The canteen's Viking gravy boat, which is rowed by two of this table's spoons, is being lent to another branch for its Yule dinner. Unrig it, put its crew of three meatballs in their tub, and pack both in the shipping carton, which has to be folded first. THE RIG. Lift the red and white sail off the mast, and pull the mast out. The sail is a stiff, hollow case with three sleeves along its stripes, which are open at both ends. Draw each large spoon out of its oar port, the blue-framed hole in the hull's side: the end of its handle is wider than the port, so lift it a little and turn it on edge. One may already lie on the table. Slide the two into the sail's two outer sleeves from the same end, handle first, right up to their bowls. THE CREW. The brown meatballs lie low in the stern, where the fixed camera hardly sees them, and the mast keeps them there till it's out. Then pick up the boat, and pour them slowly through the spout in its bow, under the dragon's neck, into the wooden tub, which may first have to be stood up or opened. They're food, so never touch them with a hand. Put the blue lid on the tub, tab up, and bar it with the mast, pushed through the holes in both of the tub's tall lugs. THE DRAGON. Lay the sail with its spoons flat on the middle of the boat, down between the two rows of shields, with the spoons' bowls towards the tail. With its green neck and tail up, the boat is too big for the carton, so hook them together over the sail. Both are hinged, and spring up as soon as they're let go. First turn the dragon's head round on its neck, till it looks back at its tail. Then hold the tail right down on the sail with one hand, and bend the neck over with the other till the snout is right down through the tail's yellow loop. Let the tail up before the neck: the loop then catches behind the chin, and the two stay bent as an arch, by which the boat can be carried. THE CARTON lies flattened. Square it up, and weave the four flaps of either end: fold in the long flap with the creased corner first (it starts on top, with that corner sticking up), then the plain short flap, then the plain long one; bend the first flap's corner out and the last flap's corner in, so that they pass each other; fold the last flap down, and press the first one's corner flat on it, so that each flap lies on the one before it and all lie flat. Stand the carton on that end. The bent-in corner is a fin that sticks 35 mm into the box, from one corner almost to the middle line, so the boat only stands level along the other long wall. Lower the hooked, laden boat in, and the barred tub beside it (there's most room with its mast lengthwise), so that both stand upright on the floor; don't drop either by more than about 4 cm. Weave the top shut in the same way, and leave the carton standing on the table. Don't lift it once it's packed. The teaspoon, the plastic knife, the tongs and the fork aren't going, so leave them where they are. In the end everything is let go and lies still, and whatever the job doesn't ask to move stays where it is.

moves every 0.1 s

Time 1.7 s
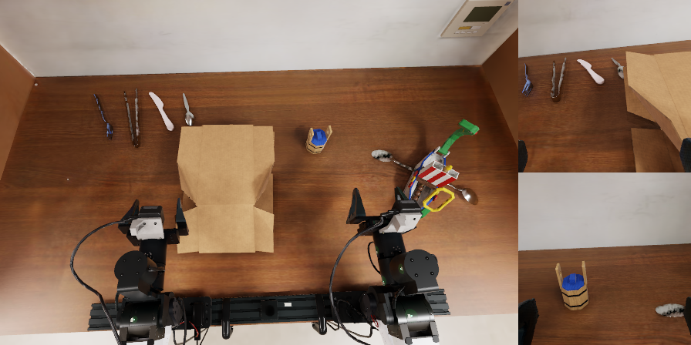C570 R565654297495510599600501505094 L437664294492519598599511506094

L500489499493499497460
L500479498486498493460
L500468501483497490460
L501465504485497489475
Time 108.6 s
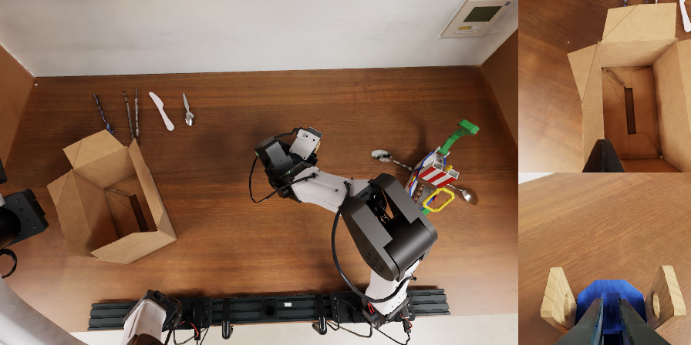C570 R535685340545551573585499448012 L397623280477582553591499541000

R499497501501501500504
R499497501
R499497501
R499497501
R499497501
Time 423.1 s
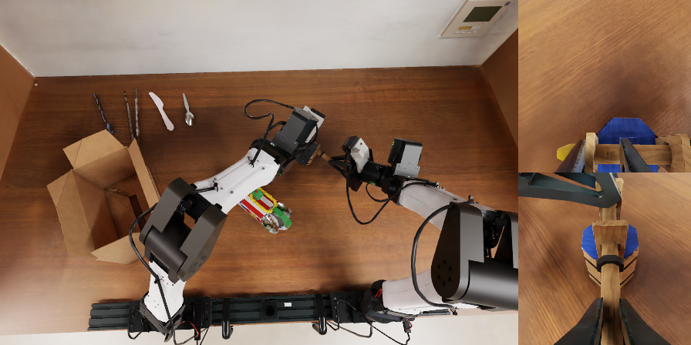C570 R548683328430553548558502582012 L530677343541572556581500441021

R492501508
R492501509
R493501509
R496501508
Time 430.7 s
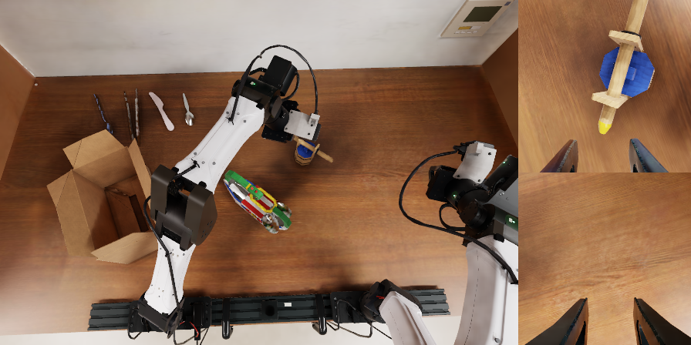C570 R602653306513573567597503478030 L522667342545588515468532411033

R513500498498507499500 L495506508503517506500
R511501499499506499500 L495506511505521507500
R510502499498505499500 L495506511506523508500
R509502499498505499500 L497506510506517505500
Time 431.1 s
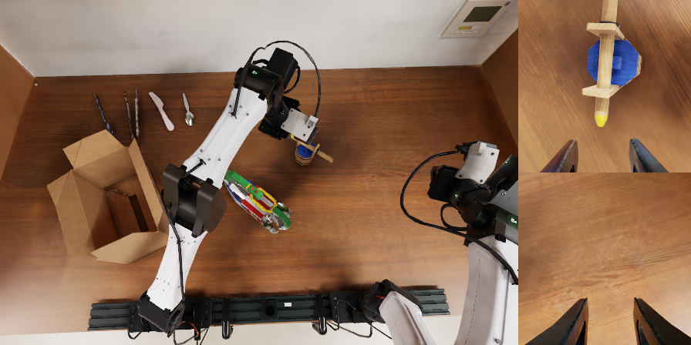C570 R602652306514573567597503476030 L521667342541591508449530419033

R509502499498505499500 L498507510505511503500
R509502499499505499500 L497506507503505502500
R509502500499505499500 L497507507502502501500
R509502499499505499500 L496509505
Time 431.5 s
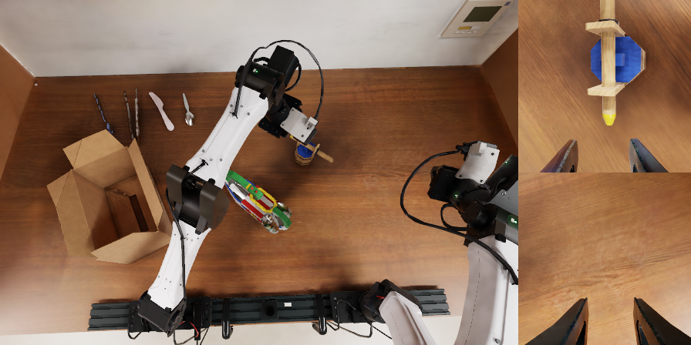C570 R603652306514573567597503476030 L521667343541591509444533424033

R509502499499504499500 L496509505
R509502499499504499500 L496506505
R509502500498504499500 L496506505
R508502500498504499500 L496506505
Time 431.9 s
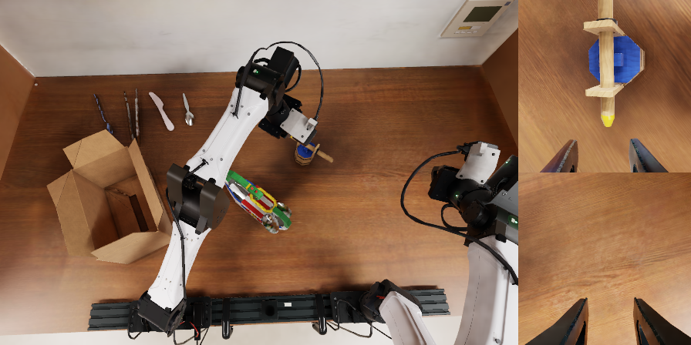C570 R603652306515573567597503475030 L521667343541591509444533424033

R508502500498504499500 L496506505
R508502500498504499500 L496506505
R508502500499504499500 L496506505
R508502500499504499500 L496506505
R507502500499504499500 L496506505
R507502500499503500500 L496506505
R506502500499503500500 L496506505
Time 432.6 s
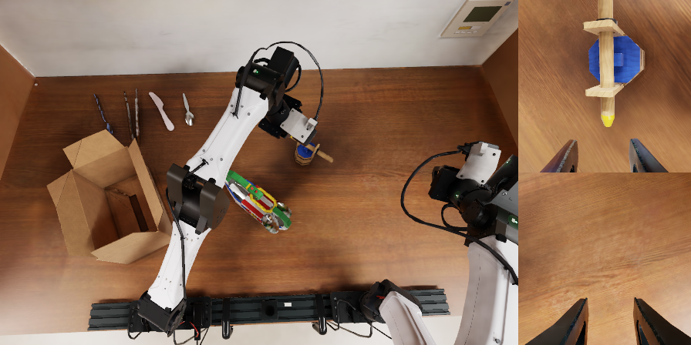C570 R603652306515573567597503475030 L521667343541591509444533424033

R506502500499503500500 L496506505
R506502500499503499500 L496506505
R506502501499503499500 L496506505
R506502501499503499500 L497505504
R505502501 L498505504
R505502501 L498506504
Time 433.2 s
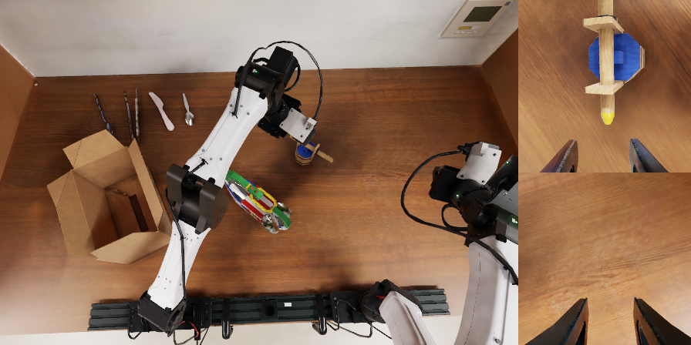C570 R604652306516573566597503474030 L521667344541591509444533424033

R505502501 L498505504
R506502500 L498505504
R506502500 L498505504
R504502501 L498505504
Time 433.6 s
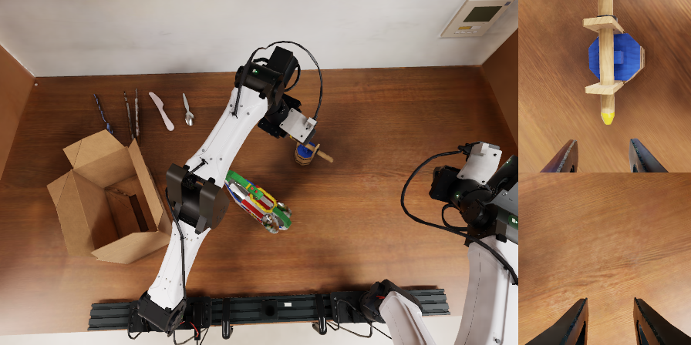C570 R604652305516573566596502473030 L521667344541591509444533424033

R504502501 L498505504
R504502501 L498505504
R504502501 L498505504
R503502501 L498505504
R503502501 L498505504
R503502501 L498505504
R504502501 L498505504
R504502501 L498505503
R503501501 L499504502
R503501502 L500502500
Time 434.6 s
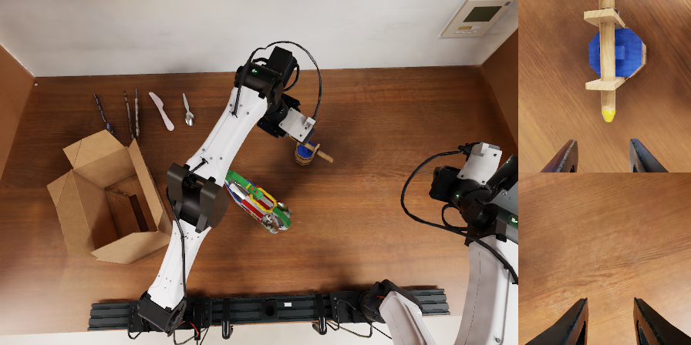C570 R604653305517573566596502473030 L520668345540591509444533424033

R503501502 L500502500
R503501501 L500502499
R502500501 L500502499
R502500501 L500502499
R502500501 L504514501
R503500501 L507523503
R503500501 L507526500
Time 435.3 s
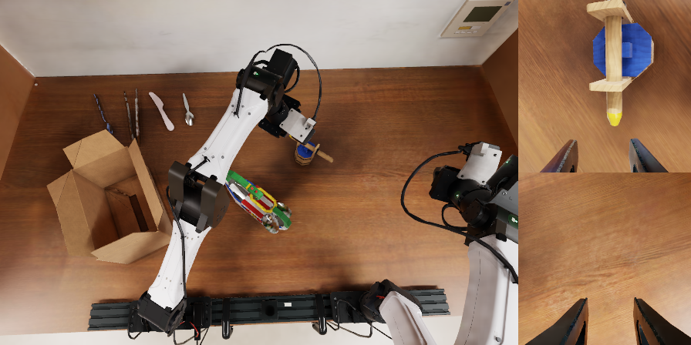C570 R604653305517574566596502473030 L521671347541590511444535425033

R503500501 L508524497
R502500501 L509524496497500501500
R502500502 L508523496497500502500
R502500501 L507520496497499501500
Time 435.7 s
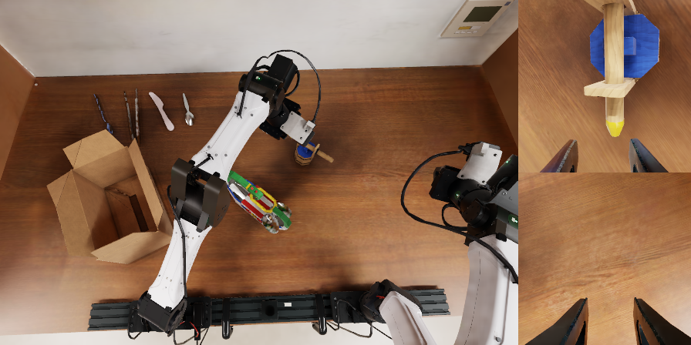C570 R604653305517573566596502473030 L522676348541591511444535425033

R502500501 L508518495497499501500
R502500501 L509516493497499501500
L510515493
L509517493497500501500
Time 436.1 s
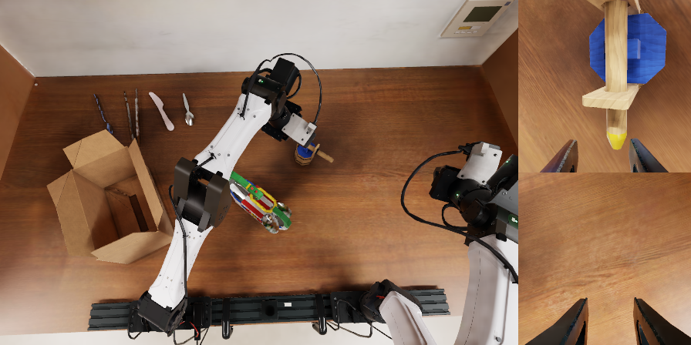C570 R604653305517574566596502472030 L523679348541591512444535425033

L509518493497500501500
L507516494497500501500
L506513493497500501500
L505510493
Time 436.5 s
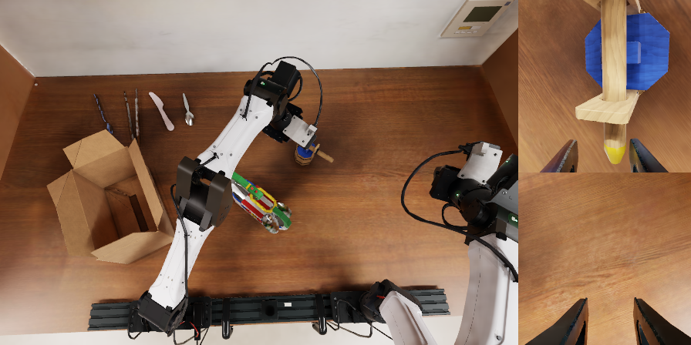C570 R605653306517574565596502472030 L524681348540591511444534424033

L505508493
L505508493
L506506494
L506506494
L506505494
L506506494
L506505494
L506505494
L506506494
L506505494
L506506494
L506505494
L506505494
L506505494
L506505494
L506505494
L506505494
L506505494
L506505494
L506505494
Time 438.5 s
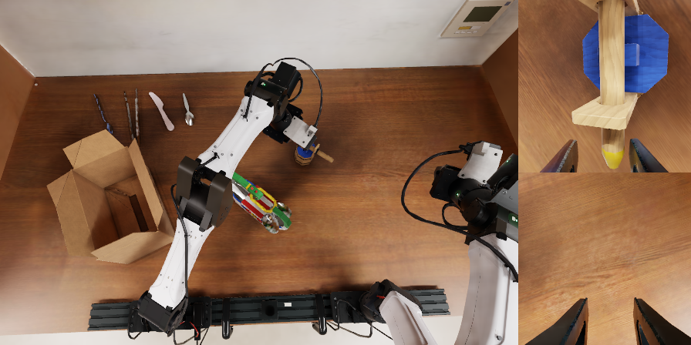C570 R605653306518573566596502472030 L524682348540591511444534424033

L505505495
L503505496
L502505496
L502505496
L502505496
L502505496
L502505496
L502505496
L502505496
L503504496
L503504496
L503504497
L503504496
L503504497
L503504497
L503504497
L503504497
L503503497
L503503497
L503503497
L503503497
L503503497
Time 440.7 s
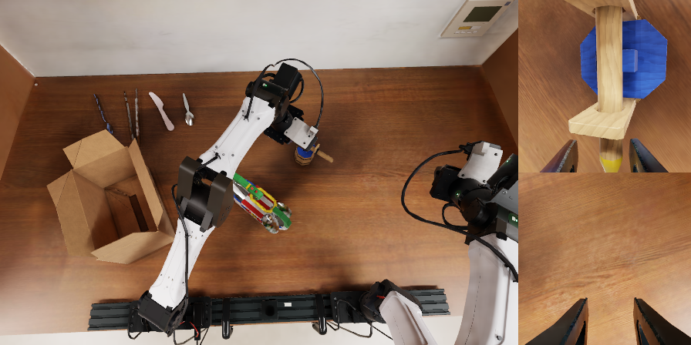C570 R605653306518573566596502472030 L525682347540591510444533424033

L503503497
L502503497
L501503498
L500503498
L501503498
L500503498
L501503498
L501502498
L500502498
L501502498
L501502498
L501502498
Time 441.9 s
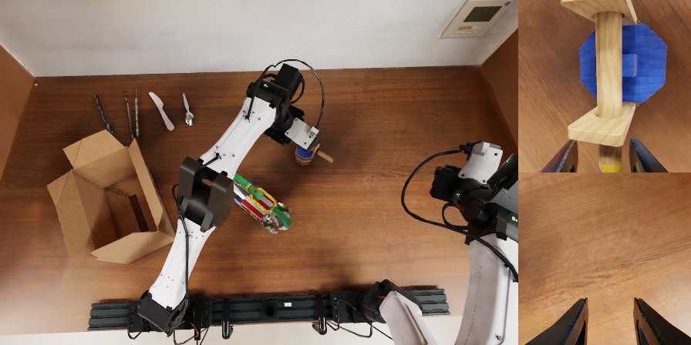C570 R605653306518573566596502472030 L525682347540591510444533424033

L501502498499500500467
L501502498499500500467
L501502498499500500488
L501502499499500500488
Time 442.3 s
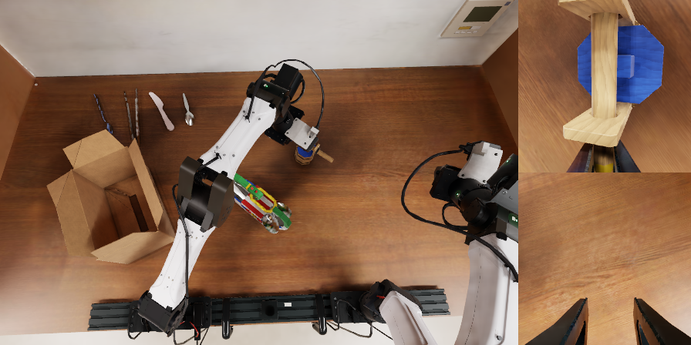C570 R605653306518573566596502472030 L525683347540591510444533424012

L501502499499500500488
L501502499
hold
hold
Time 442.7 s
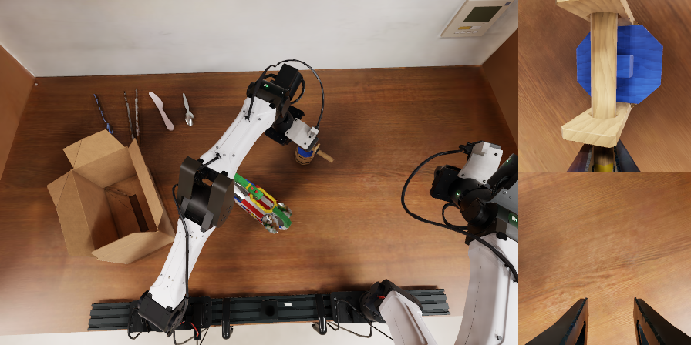C570 R605653306518573566596502472030 L525683347540591509444532424012

hold
hold
hold
hold
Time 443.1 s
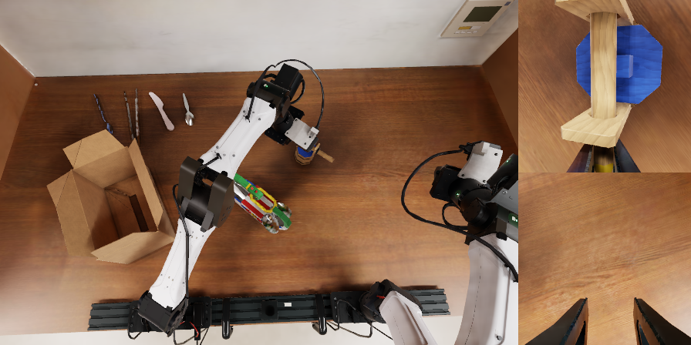C570 R605653306518573566596502472030 L525683347540591509444532424012

hold
hold
L499489496
L498477494500499500490
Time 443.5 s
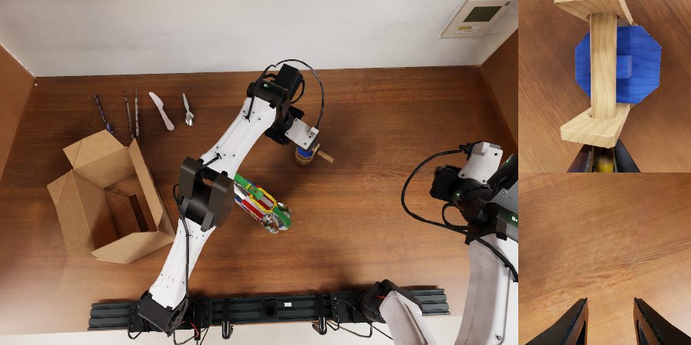C570 R605653306518573566596502472030 L525683346539592508444531423012

L493462487501493499490
L489451481503488497490
L482437472504482496490
L479426468505478495490
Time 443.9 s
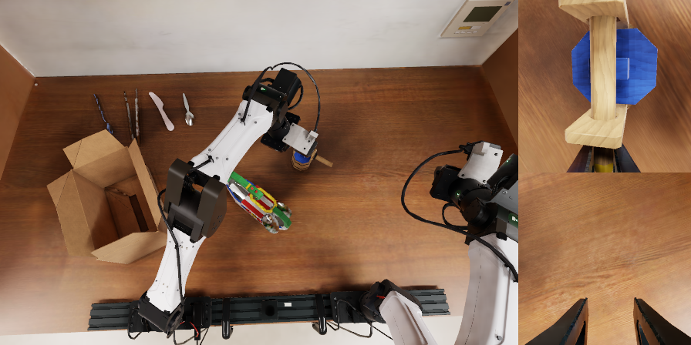C570 R605653306518573566596502472030 L520677338536593508452526416012

L478423467506476494490
L477427467505475494490
L475434467504474494490
L474439467504473495490
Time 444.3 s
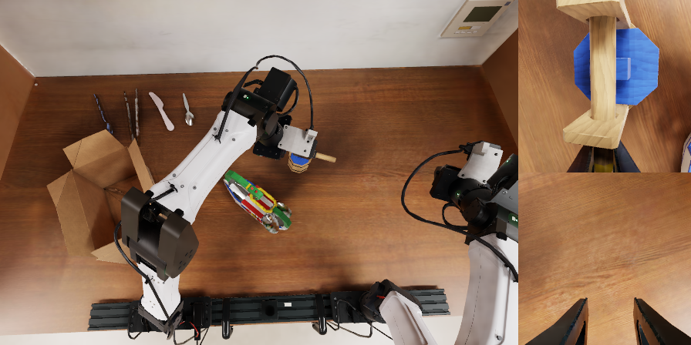C570 R605653306518573566596502472030 L514659327535592519474529408012

L472444468504471495490
L471448468504471495490
L469455472505470495490
L468460474505469495490
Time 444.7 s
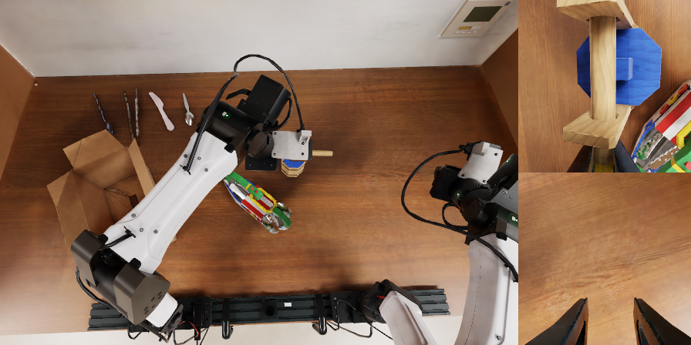C570 R605653306518573566596502472030 L506648317531591529500530405012

L467466476505469495490
L467469478506469496490
L467471479506469496490
L466472480507469496490
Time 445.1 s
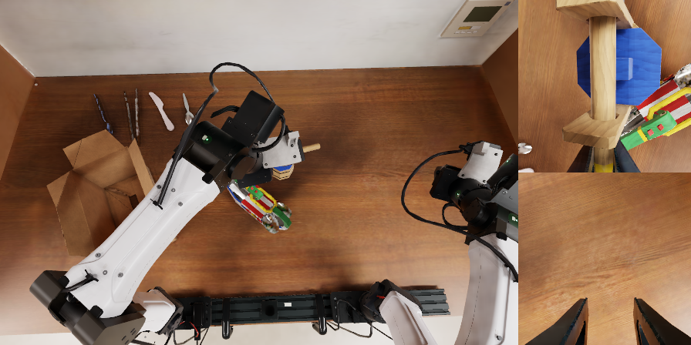C570 R605653306518573566596502472030 L498642310523590537527531409012

L465473481507469496490
L465473481507469496490
L465473482508469496490
L465474482508468495490
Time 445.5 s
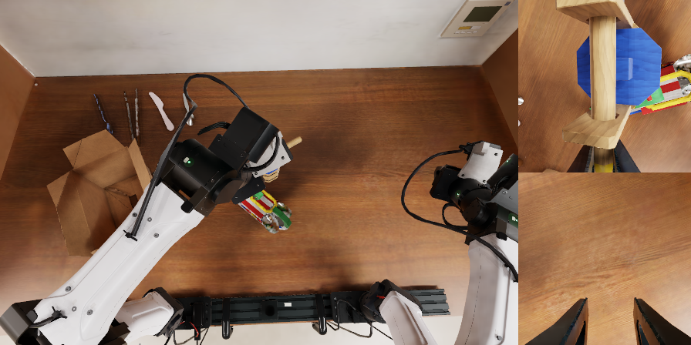C570 R605653306518573566596502472030 L490637303512589543551532420012

L464474482509468495490
L464475482509468496490
L464475483509468496490
L464475484510468496490
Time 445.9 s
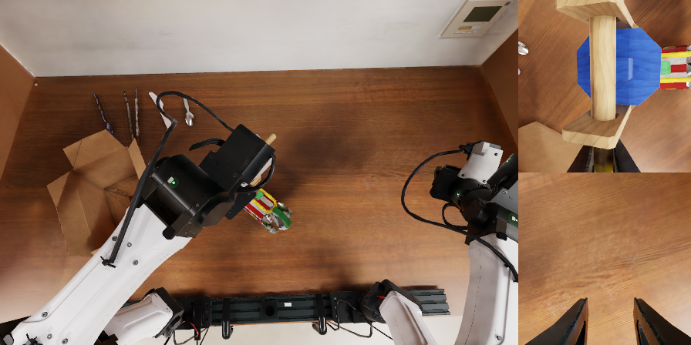C570 R605653306518573566596502472030 L481635296499589545571532438012

L463472487512468495490
L462469489513468494490
L460469492514468494490
L459471493515468495490
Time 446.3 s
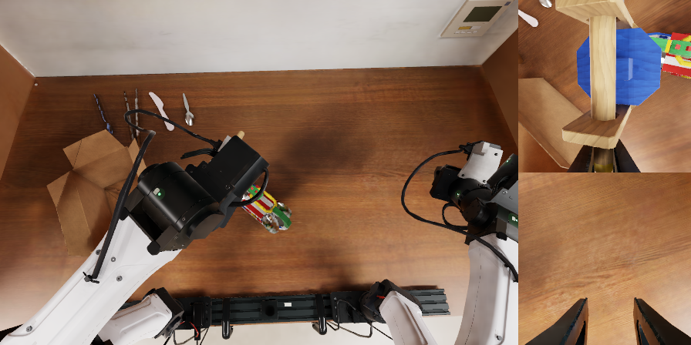C570 R605653306518573566596502472030 L471631291485588544586534461012

L457474496515469496490
L454476498515469496490
L449478502515468497490
L447480503514469498490
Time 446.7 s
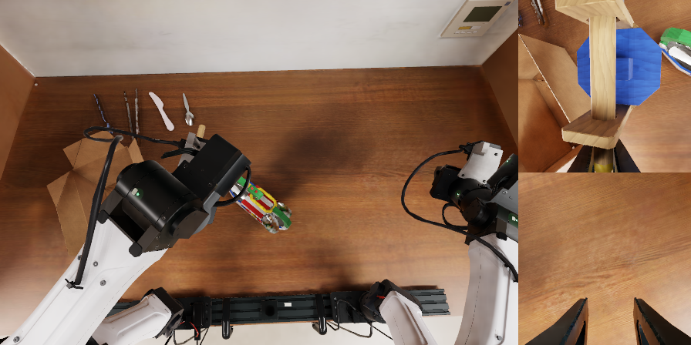C570 R605653306518573566596502472030 L460629290473586542593534490012

L448482503513472499490
L453483502512476500490
L459484500511480501490
L470485498510486502490
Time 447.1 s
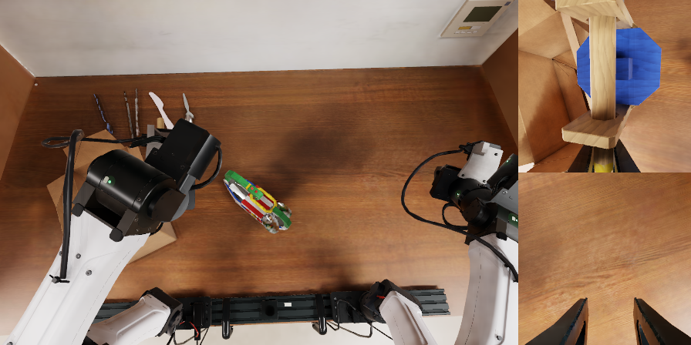C570 R605653306518573566596502472030 L449628292464585539593533514012

L473486497509489503490
L474486497508489503490
L473487497508489503490
L475487497508490503490
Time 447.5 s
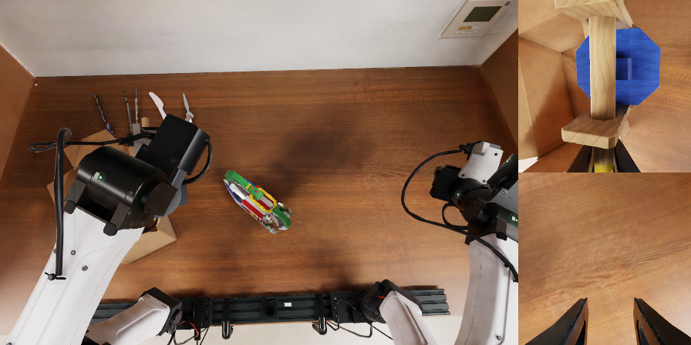C570 R605653306518573566596502472030 L444628292461585536592533523012

L477487497508491503490
L478487497508492503490
L478487497508492503490
L478487497508492503490
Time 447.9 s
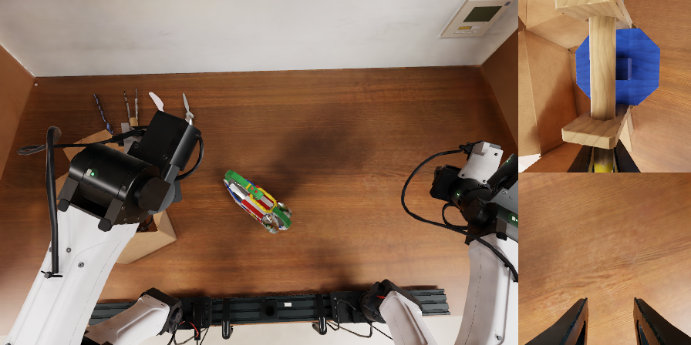C570 R605653306518573566596502472030 L441628292459584534590533529012

L481487497507494503490
L485487497507496504490
L487487498507497504490
L488487498507497504490
L488487497507498503490
L488487497507498503490
L488487497507498503490
L488487497507498503490
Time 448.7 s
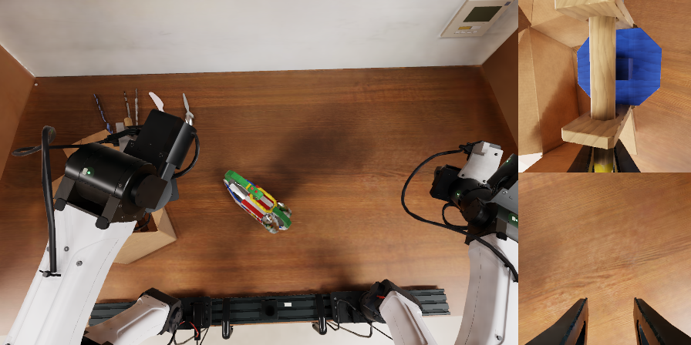C570 R605653306518573566596502472030 L440628292458584534589533531012

L488487497507498503490
L488487497507498503490
L490489498506498503490
L493493499504499503490
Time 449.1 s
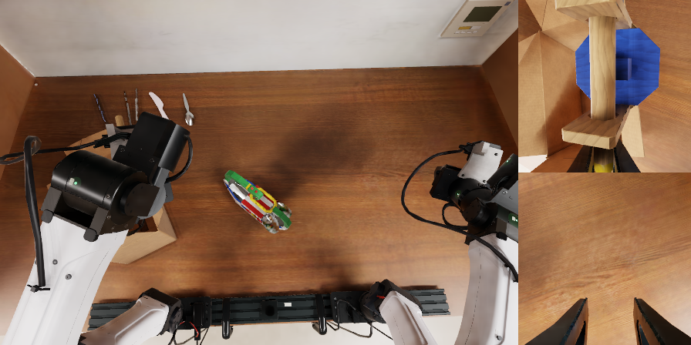C570 R605653306518573566596502472030 L438625291456582537588532534012

L496497500
L498499500
hold
hold
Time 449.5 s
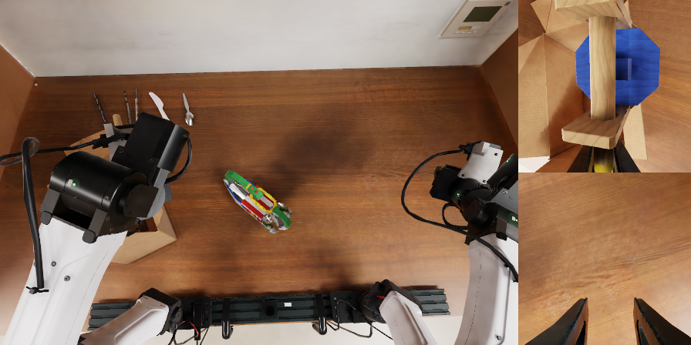C570 R605653306518573566596502472030 L437625291455581538588533535012

hold
hold
hold
hold
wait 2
